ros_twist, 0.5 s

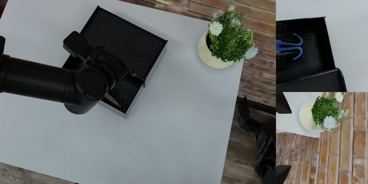R 478 -218 130, 81 15 -57, 17 -98 -2, 108. L 413 267 25, -3 29 -96, 92 -37 -15, 27. Camera 157 37 1010, 26 8 -96, 30 -95 0

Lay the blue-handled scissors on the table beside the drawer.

right_twist: {linear: {x: 0.000, y: 0.000, z: 0.000}, angular: {x: 0.00, y: 0.00, z: 0.00}}
right_gripper: {position: 0.108}
left_twist: {linear: {x: 0.001, y: -0.003, z: 0.009}, angular: {x: 0.00, y: 0.00, z: 0.00}}
left_gripper: {position: 0.000}
